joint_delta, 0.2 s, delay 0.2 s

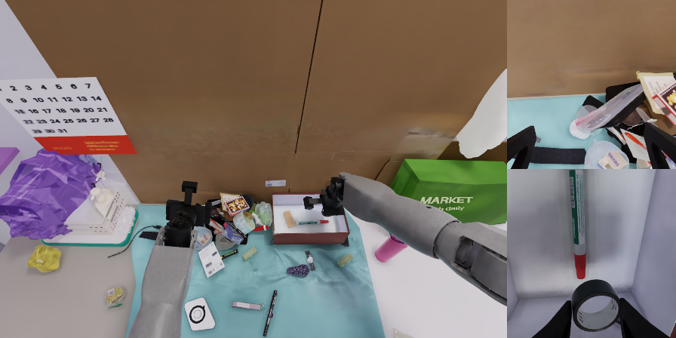R joints -47 -30 78 54 14 -21 49, 656 -221 101, 15 0 -99, 99 6 15, 38. L joints -6 8 -1 -99 -1 41 -1, 594 271 246, 79 8 -61, -2 -99 -15, 89. Torso joints -75. Base. Camera 158 60 968, 63 1 -77, 1 -100 -1

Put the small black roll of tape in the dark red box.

R517562500380495536463462 L500500500500500500500501 B500500500
